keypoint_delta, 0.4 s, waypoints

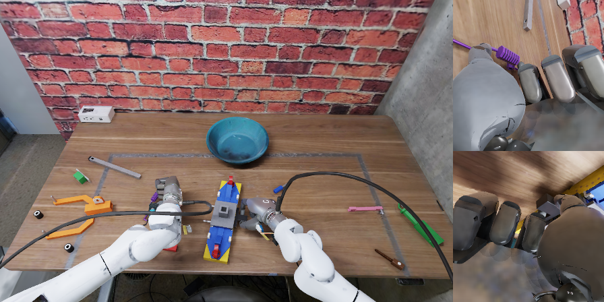R 53 858 448, -46 88 11, -18 2 -98, 19, tips -18 -142 245, -16 -170 246, -3 -137 150, 18 -140 143, 34 -151 127. L -250 849 527, -80 50 34, 38 -1 92, 52, tips -51 135 240, -50 196 239, -19 146 142, 0 150 131, 19 159 122. Camera 890, 0 75 66, 100 0 0

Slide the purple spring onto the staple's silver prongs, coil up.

R500500500496501481503500518t500500500i500500500m500500500 L496495500502500505498501496t500500500i500500500
